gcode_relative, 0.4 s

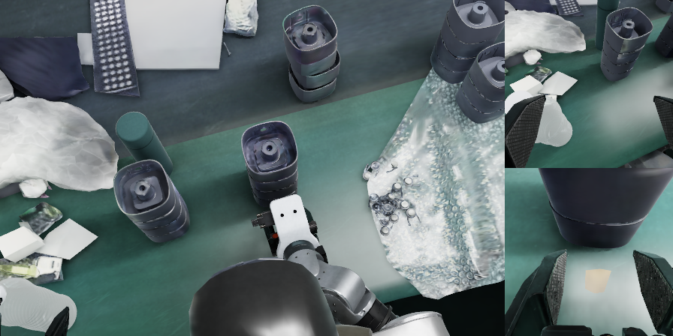R 269 -61 34, 81 1 -59, 2 -100 1, 48. L 165 277 272, 76 -31 -57, -37 -93 0, 82. Camera 2 -12 919, 38 -2 -93, -25 -97 -8

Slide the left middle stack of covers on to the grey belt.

T1 G91 G1 X10.5 Y-0.7 Z-0.2 A0.0 B0.0 C0.0 S49.5
